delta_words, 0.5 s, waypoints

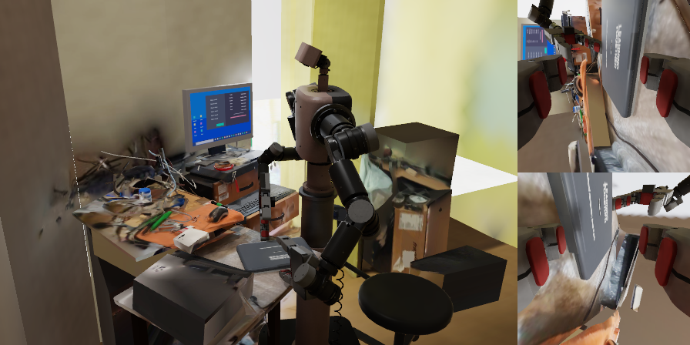R 28 845 1665, 2 35 -93, 2 -94 -35, 105. L 85 844 1449, -27 25 93, 5 97 -25, 106. Camera 919, 0 34 94, 100 0 0

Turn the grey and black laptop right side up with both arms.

R right 2 down 3 near 8 tipnear 1 L down 1 away 9 tipaway 2 tipright 1
